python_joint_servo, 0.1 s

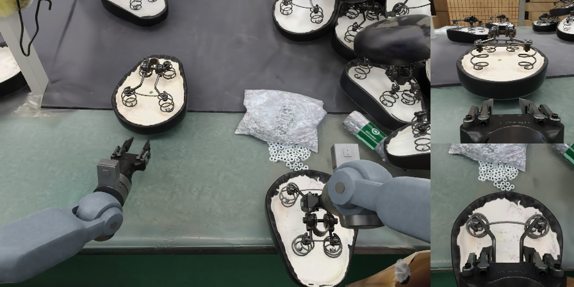R joints -117 -55 60 102 152 -19 30, 533 -217 120, 32 2 -95, 9 -100 1, 51. L joints 3 -46 63 -75 -83 -13 -30, 723 251 40, 93 -5 -38, -5 -100 0, 45. Camera 137 -25 944, 55 6 -83, 11 -99 0
right.servo_j([-2.049, -0.965, 1.045, 1.777, 2.651, -0.338, 0.519])
right.gripper.move(0.051)
left.servo_j([0.054, -0.809, 1.096, -1.307, -1.456, -0.225, -0.516])
left.gripper.move(0.045)

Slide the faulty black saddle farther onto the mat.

right.servo_j([-2.053, -0.950, 1.066, 1.772, 2.640, -0.337, 0.530])
right.gripper.move(0.011)
